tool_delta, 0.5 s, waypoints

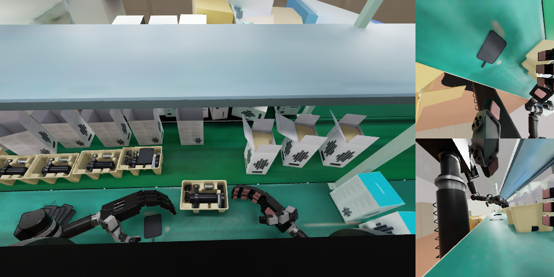R 202 795 208, -59 -75 31, -71 66 26, 117, tips -38 85 166, 67 210 227, 65 235 200, 61 256 169. L -246 804 148, 85 -10 -52, -44 -67 -59, 117, tips -32 -93 163, 55 -217 211, 49 -243 185, 48 -262 153. Base. Camera 938, 1 79 61, 100 -1 0

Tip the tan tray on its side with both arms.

R500500500500500500500t500500500i500500500m501500500r500500500 L515497495490535492499t500500499i500500500m500500500r500500500 B500500500
